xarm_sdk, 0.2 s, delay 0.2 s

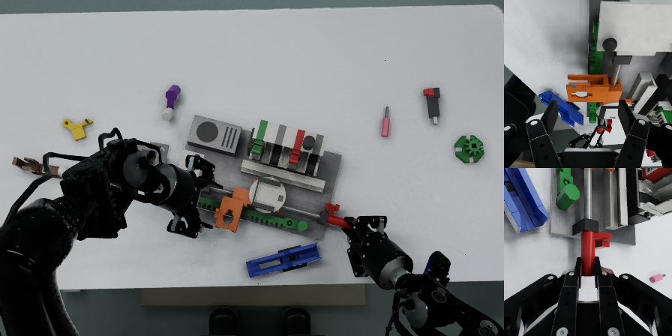R 320 -168 39, 59 35 -72, 80 -23 55, 19. L 354 99 96, -12 -48 -87, 97 -25 1, 74. Camera 186 27 1243, 21 0 -98, -1 -100 0
right.set_servo_cartesian([320.5, -167.7, 39.0, 142.8, -24.5, 91.7])
right.set_gripper_position(178)
left.set_servo_cartesian([353.9, 98.7, 96.3, 179.4, 29.8, 75.0])
left.set_gripper_position(712)

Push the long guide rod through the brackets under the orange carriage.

right.set_servo_cartesian([323.1, -169.1, 41.0, 157.8, -27.8, 85.1])
right.set_gripper_position(0)
left.set_servo_cartesian([354.0, 98.7, 96.3, 179.4, 29.8, 75.0])
left.set_gripper_position(726)
